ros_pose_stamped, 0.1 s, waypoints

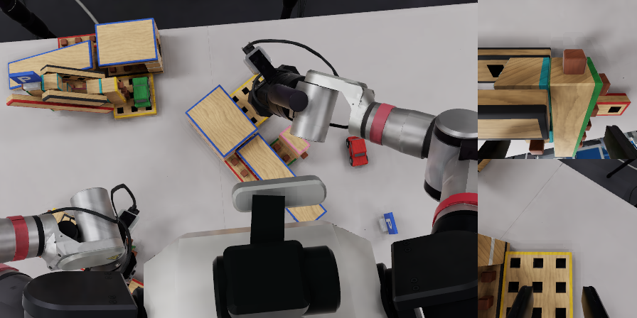R 412 -71 67, 42 29 -86, 57 -82 0, 44. L 62 298 63, -29 17 -94, -51 -86 0, 87. Camera 82 21 1224, 15 -2 -99, -10 -100 0
right_pose: {position: {x: 0.4120, y: -0.0709, z: 0.0671}, orientation: {x: -0.921, y: -0.287, z: -0.251, w: 0.077}}
right_gripper: {position: 0.0437}
left_pose: {position: {x: 0.0618, y: 0.2976, z: 0.0626}, orientation: {x: -0.950, y: 0.260, z: 0.166, w: 0.047}}
left_gripper: {position: 0.0873}

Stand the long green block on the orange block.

right_pose: {position: {x: 0.4120, y: -0.0704, z: 0.0674}, orientation: {x: -0.921, y: -0.287, z: -0.250, w: 0.076}}
right_gripper: {position: 0.0422}
left_pose: {position: {x: 0.0558, y: 0.3010, z: 0.0471}, orientation: {x: -0.950, y: 0.261, z: 0.168, w: 0.046}}
left_gripper: {position: 0.0880}
